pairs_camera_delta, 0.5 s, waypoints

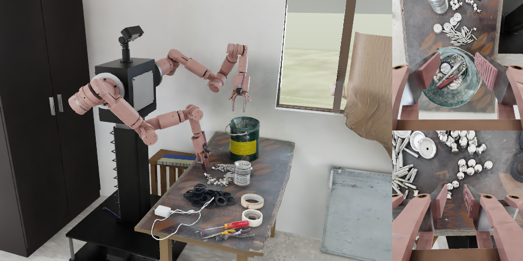R 52 188 1983, 23 88 42, -51 47 -72, 26. L 235 -114 2103, -8 99 10, -94 -11 32, 53. Camera 929, 0 -94 -34

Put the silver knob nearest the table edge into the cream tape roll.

R: position x=-16 y=+12 z=+42 rotation rx=+3.0 ry=+7.0 rz=+7.8 grip=+1 | L: position x=+0 y=+0 z=+0 grip=+1
